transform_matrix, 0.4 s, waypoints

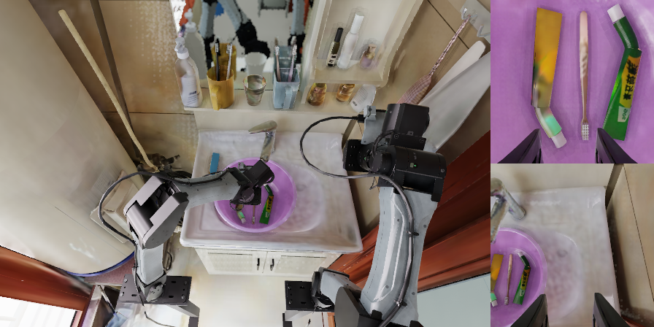R 266 -282 378, 69 -1 -73, -3 -100 -2, 31. L 308 -19 51, 37 -5 -93, -3 -100 4, 38. Camera -121 -35 873, 57 3 -82, 4 -100 -1
right matrix: 0.727 -0.031 0.686 0.266 -0.035 -0.999 -0.008 -0.282 0.686 -0.019 -0.727 0.378; gripper: 0.031
left matrix: 0.929 -0.027 0.370 0.308 -0.010 -0.999 -0.047 -0.019 0.371 0.040 -0.928 0.051; gripper: 0.038

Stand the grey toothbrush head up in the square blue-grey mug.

right matrix: 0.766 -0.055 0.641 0.224 -0.042 -0.998 -0.035 -0.296 0.642 0.000 -0.767 0.360; gripper: 0.032
left matrix: 0.926 -0.027 0.376 0.314 -0.012 -0.999 -0.040 -0.038 0.377 0.033 -0.926 0.023
